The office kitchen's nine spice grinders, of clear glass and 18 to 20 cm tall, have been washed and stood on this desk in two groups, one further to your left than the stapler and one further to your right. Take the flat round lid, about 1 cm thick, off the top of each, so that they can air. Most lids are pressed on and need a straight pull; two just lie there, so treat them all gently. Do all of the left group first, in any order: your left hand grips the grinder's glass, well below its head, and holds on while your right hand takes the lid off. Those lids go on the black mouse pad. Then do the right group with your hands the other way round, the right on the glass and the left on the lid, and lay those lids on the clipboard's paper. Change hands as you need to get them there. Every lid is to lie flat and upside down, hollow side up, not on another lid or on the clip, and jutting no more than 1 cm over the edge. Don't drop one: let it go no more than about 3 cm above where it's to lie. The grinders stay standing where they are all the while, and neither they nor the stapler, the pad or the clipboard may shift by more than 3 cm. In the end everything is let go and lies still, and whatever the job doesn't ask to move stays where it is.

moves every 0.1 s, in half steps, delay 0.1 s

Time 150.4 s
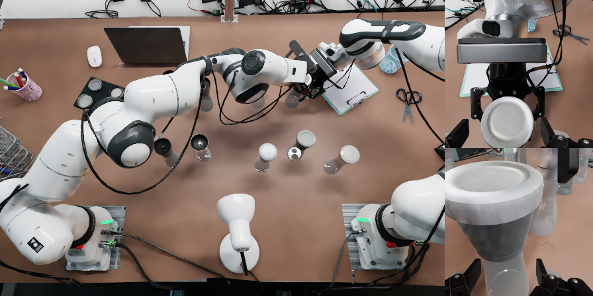C571 R573745393427554458450501587066e661634336 L577719395560573533549499413089e439654316

R506494498500500500460 L514502500
R506494500500500500460 L510502502
R504494500500500500460 L504502504
R502494498500498500460 L500500504
R500494498 L498498504
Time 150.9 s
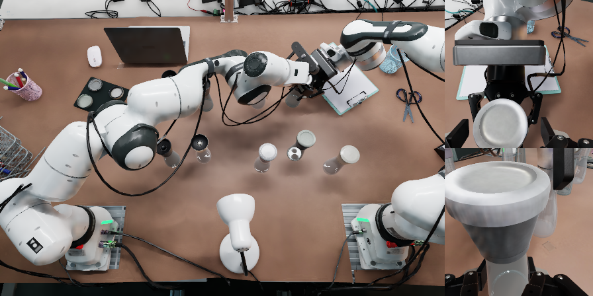C571 R574745393427554458451500587051e662634336 L579720394560572533549499413089e440657315

R500494498 L496496502
R500494498 L496498502
R502496498
R502496498
R502496498
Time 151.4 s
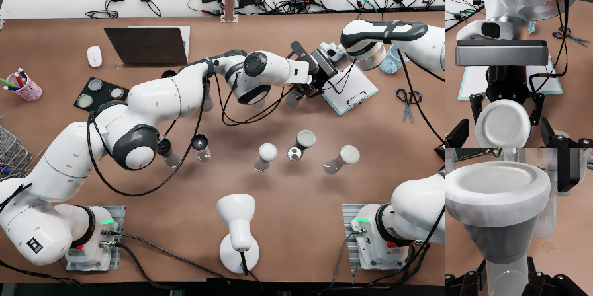C571 R573745393427554458450500587051e662634336 L579720395560572534549500413089e440657315

R502498496 L498498496500500500460
L498498498500500500460
L498498498500500500460
L498498498500500500460
L498498498500500500460
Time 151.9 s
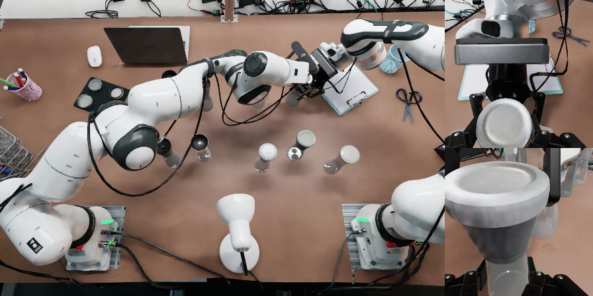C571 R574744393427553458450500587052e662633335 L579720395560572534549500413065e440657315

L498498498500500500460
L498498498500500500460
hold
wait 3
R502506502 L498496498
R502508502 L498496500
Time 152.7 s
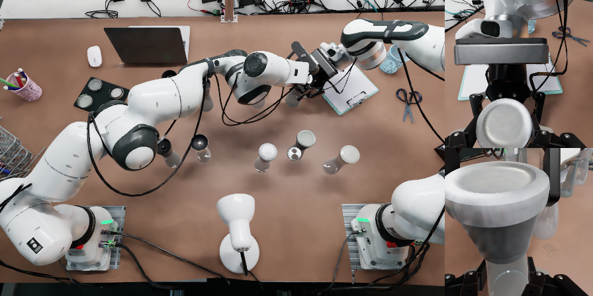C571 R573744392427553457450500586052e662633335 L579720395560572534549500413065e440657315

R502508504 L498494500
R502508504 L498492500
R502508504 L500488500
R502510504 L500484502
R502510506 L500480502
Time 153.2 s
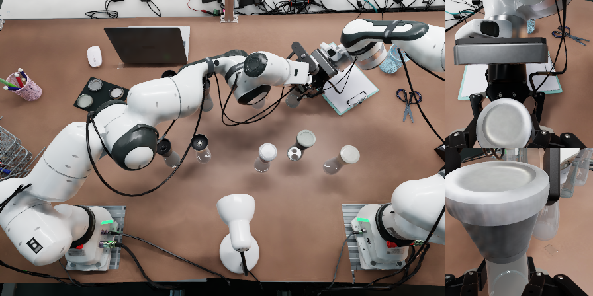C571 R573744392427553457449500586052e662633335 L579720395560572534549500413065e440656315

R502510506 L500476502
R502510506 L500468502
R502510506 L500462502
R502510506 L500462502
R502510506 L502458504
R502510504 L502452504
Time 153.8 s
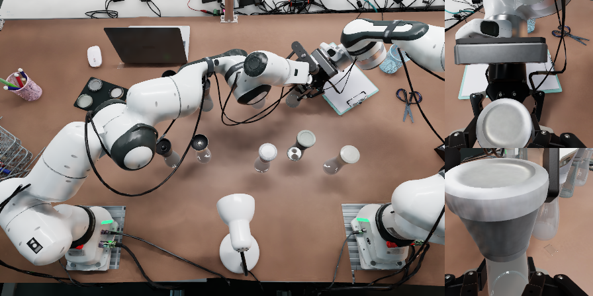C571 R574744392427553457449500586052e662633335 L578719394560573534549500413065e440655315

R500508504 L502454504
R494500500 L500468500
R494500500 L498486498
R494500500 L496500498
R494500500 L496506498
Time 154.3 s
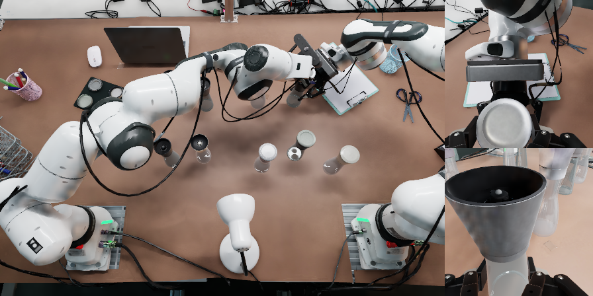C571 R574745393427554458450500587052e662633335 L579711395561571535549501413065e439652314

R494500500 L496508498
R494500500 L498508498
R494502500 L498508498
R496502500 L498506500
hold
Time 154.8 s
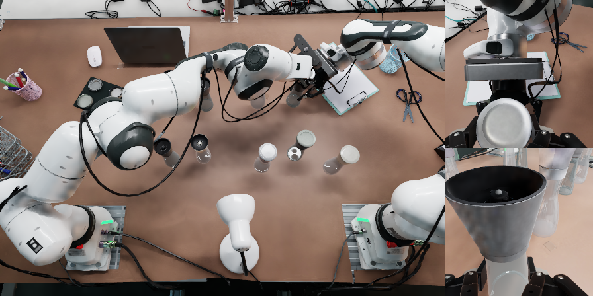C571 R574745393427554458450500586052e662634336 L579711395560572535549501413065e439652314

hold
hold
hold
hold
hold
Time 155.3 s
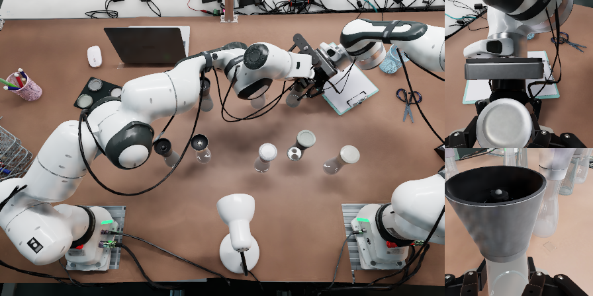C571 R574745393427554457449500586052e662634336 L578711395560572534549500413065e439652315

hold
hold
hold
R502500498500502500538 L502498500504502500490
R502500498500502500538 L502492500504504500490
R518488509500502500538 L504488500506506500490
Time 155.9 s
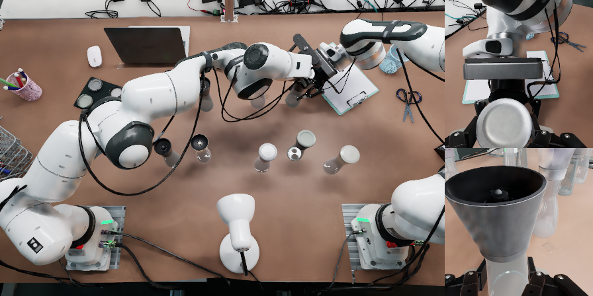C571 R573745393427554457450500586055e662634336 L578711395560573534549500413065e439652315

R535474517500502500530 L504484502508506500490
R557454530500500500518 L504474502514512500490
R573436538500500500506 L504466502520518501490
R569434532 L504464502520518501490
R567424526496496504500 L504462500526524501490
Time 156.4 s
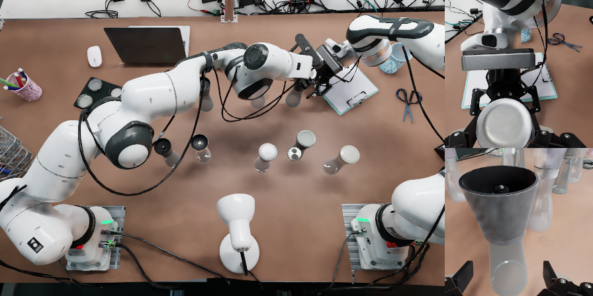C571 R581742399426553459451499587089e665635335 L580709394562571533544504410065e439652315

R563414518492492508500 L504462496532532501490
R556410510490490512500 L504462490538538501490
R550412506490488514500 L504466486540542501490
R540420497487488518500 L505470482540544501490
R530426491485488522500 L505474480540544501490
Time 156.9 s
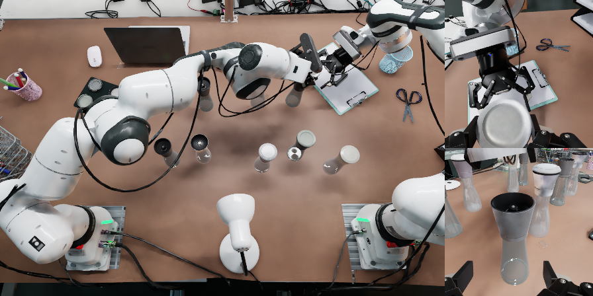C571 R590730401424547454448500585089e668635334 L582704394569564533527520406065e437651317

R522430487485488524500 L507474478542544501490
R514430484483488527500 L509478478542542499490
R508426484483488529500 L511480476542542497490
R505422482483490531500 L511484474544542497490
R501418482483490533500 L511486474544542495490
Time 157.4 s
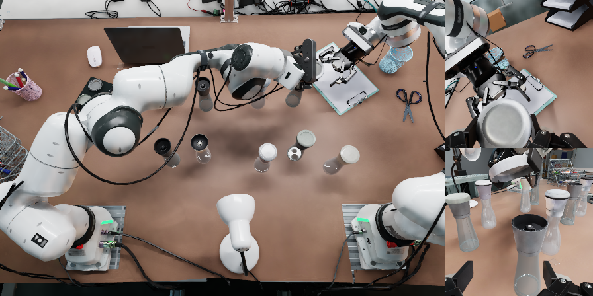C571 R594722397424533444441501581089e671640336 L584699390577557528502542409065e433650320

R499414480481490533500 L509486472544540495490
R495412480481490535500 L509486470544538493490
R493412480479490535500 L507486468546538493490
R491412480479490537500 L505488464546538491490
R489414480479490537500 L505488460546538491490
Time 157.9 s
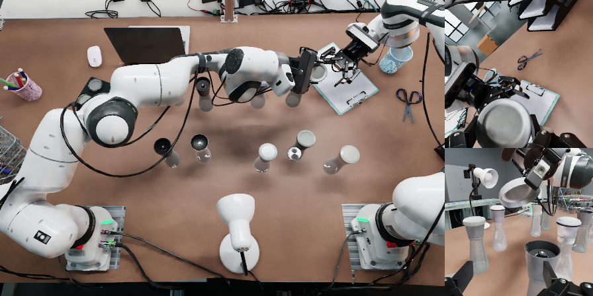C571 R594714392425514435434499575089e673647338 L585696386584549523483565426065e429653324

R489416480477490537500 L503488458546536489490
R487416478477490537500 L501490456546534489490
R487418476477488537500 L499490454548534487490
R485420476477488535500 L499492452546534487490
R488432486483492527500 L499494462534524489490
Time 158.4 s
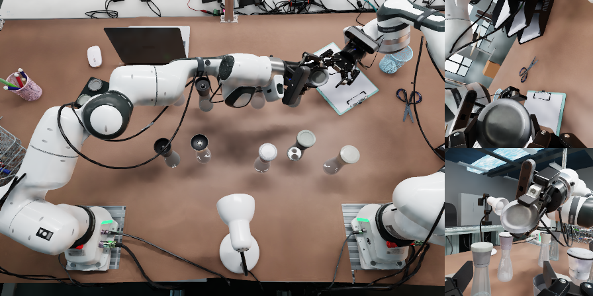C571 R592706386430492429429496570089e674654340 L585694381590539517473583452065e425657328

R488436488485492524500 L499496466528522491490
R488438488485494522500 L499496468526520491490
R488438488487494522500 L501492468526518493490
R488444490487494520500 L501494470522516493490
R488448488490494516500 L501496474518514495490
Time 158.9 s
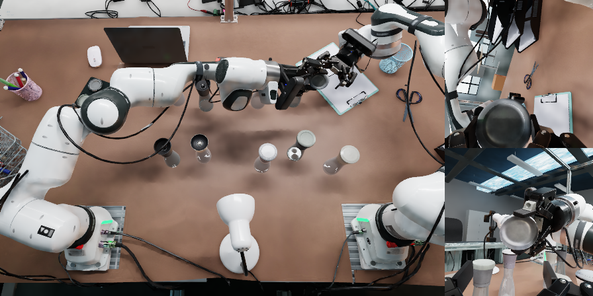C571 R590701382435479427426493567089e674659341 L585693377593534513471591470065e422662331

R488450488490496514500 L501496474516512494490
R486450488492496514500 L501498476514512494490
R486450486492496514500 L501500476514512494490
R488452486492496512500 L501500476512512496490
R492454490492498510500 L499502478508510496490
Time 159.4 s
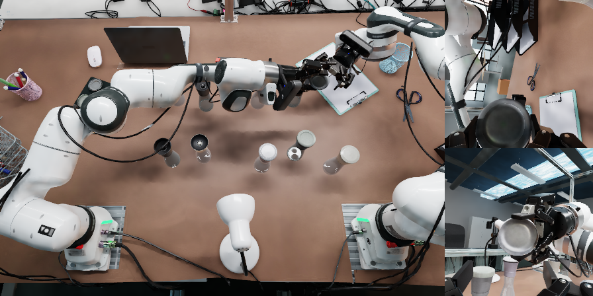C571 R588699380439473426425491565089e673661341 L585692377595531511472594480065e421665332

R494456494494498510500 L499504478506508498490
R498458496494500508500 L501502478504506498490
R498458496494500508500 L501502476504506500490
R498458496494500508500 L501500480502506498490
R498466496496498506500 L500500486
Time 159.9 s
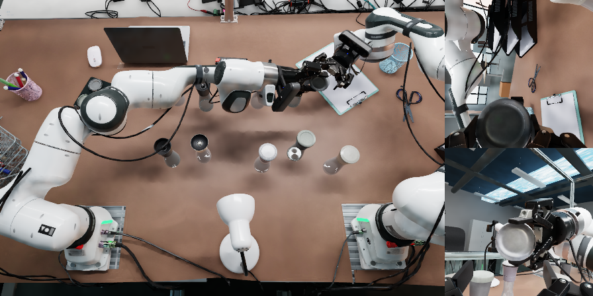C571 R587697380440470426425490565089e673661341 L585693374595530509472594482065e421666333

R500476494 L498502494
R500486496 L498506500
R500494496 L500504502
R500498496
hold
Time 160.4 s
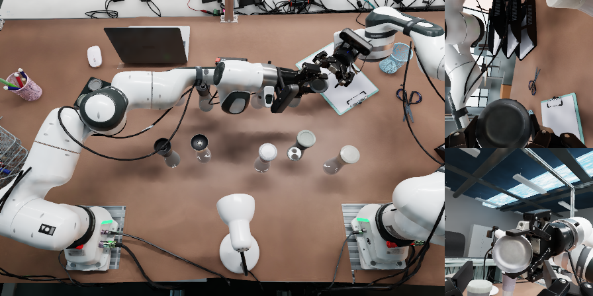C571 R587694379441468426425489565089e673660341 L585693374595529508473595483065e420667333

hold
R502504500
R502504502
R500504502
hold
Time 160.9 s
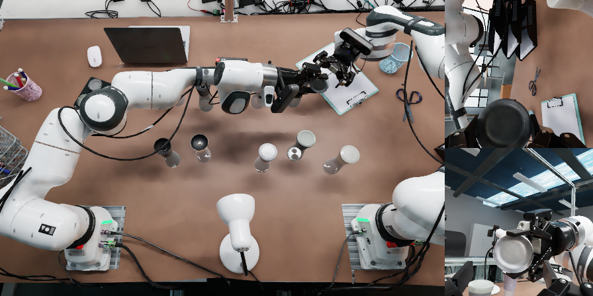C571 R587694379441468426424490565089e673658341 L585693374595529508473595482065e420667333

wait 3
R488496490
R479490479
R467484467
R457480457
R459478457
R465478459
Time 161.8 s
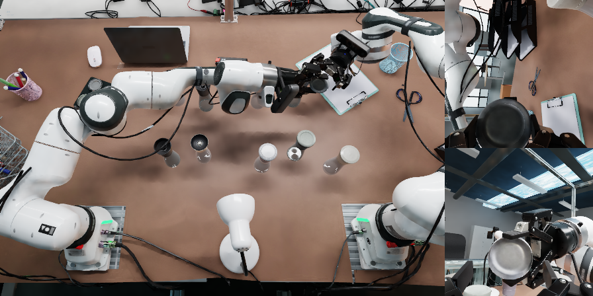C571 R582692374442467426424491564089e672655340 L585693374595529508472595482065e420667333

R477482469
R489486480
R496492490
R500494498504506502500
R500494502504504502500
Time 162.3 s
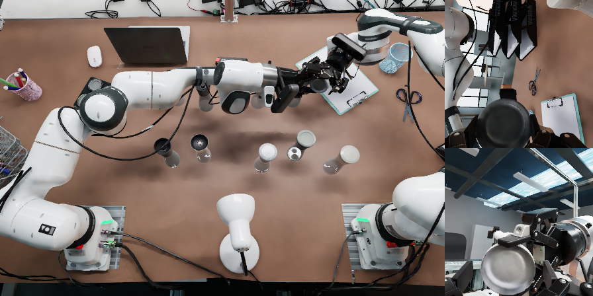C571 R579690370442468425423491564089e672650339 L585693374595529508473595482065e420667333

R498494502
R496494502502504502460
R496494500502502502460
R500496500502502502460
R500498500502502500460
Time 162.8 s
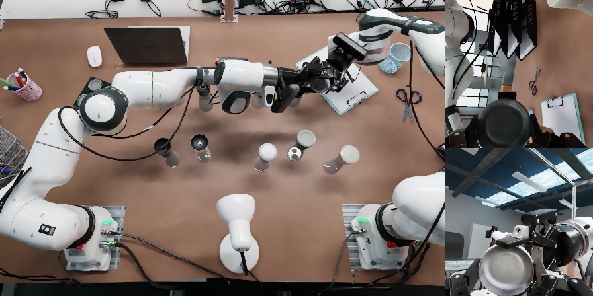C571 R579689370441468426424490565069e673650339 L585693374595529508473595483065e420667333

R500500500502500500460
R498500500502500500460
R498500500502500500460
hold
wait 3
L498502498500500502524
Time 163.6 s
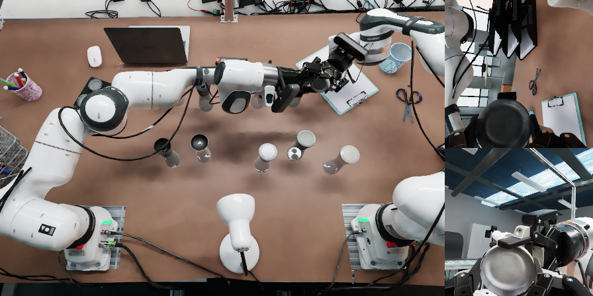C571 R579689370440469426425490565065e674650338 L585692374595529508473595483065e420667333

L498502498500500502524
L498502498500500502524
L498502498500500500518
R504504498 L498498500500500500506
R506508498 L498496500
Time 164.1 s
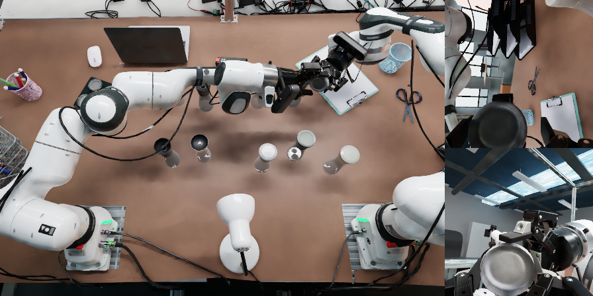C571 R578688370440469426425488565065e674650338 L585693374595530508472594483089e420668333

R506508498 L498494500
R506508498 L498494500
R506506498 L498496500
R504502498 L498496500
R504500498 L498496500
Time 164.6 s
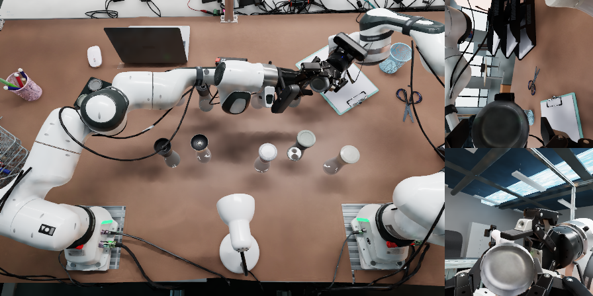C571 R578689370440469426425489566065e674650338 L585693374595530508472594483089e420667333

L498496500
R516506516 L478488497
R529512533 L456482497
R546522553502498496490 L436482492498498502500
R556530570506500492490 L422484490496496506500
R558540580514502484490 L426490488494494510500
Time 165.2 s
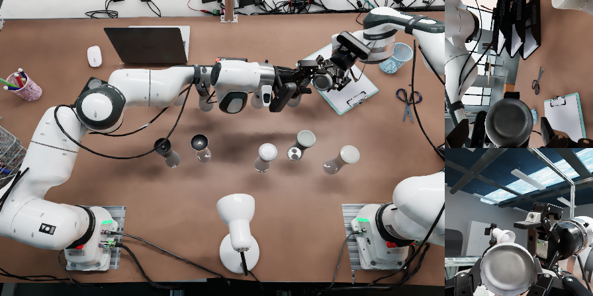C571 R584691374438472426426490566065e674650338 L581690374596527509476595480089e417662334

R553550584521504477490 L436494484490492512500
R536542565517502482490 L454498485492494512500
R530542561521502477490 L471498481490490512500
R528548557525502473490 L480500483486488510500
R530554559529504465490 L491500482484486510500
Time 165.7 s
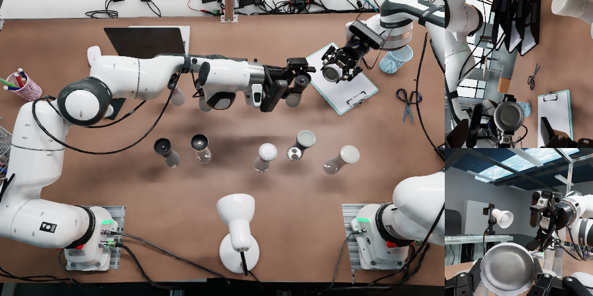C571 R593697385433489427427491568065e674651339 L574688374594531513473593474089e413649333

R530556563533508461490 L499498482484484512500
R530556561535508457490 L503496482484482512500
R530554557537508457490 L505496482484482510500
R530554555539506457490 L504496484484482510500
R530554553539504457490 L504500484484482510500
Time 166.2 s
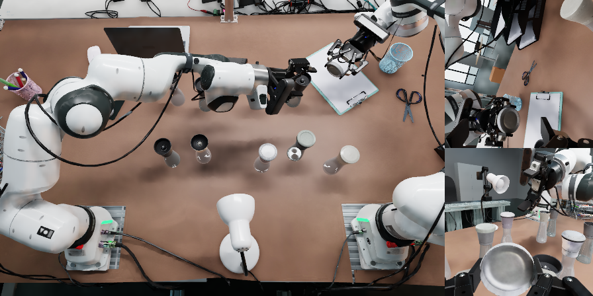C571 R600707396430523432430495571065e672645337 L575687371591537519473587459089e419637324

R531556549539504457490 L504504486484482510500
R531558547539502459490 L504508486482482509500
R531560543537502459490 L504510486482484511500
R533560541537500459490 L502512486482484511500
R535558541537500457490 L502514488482482513500
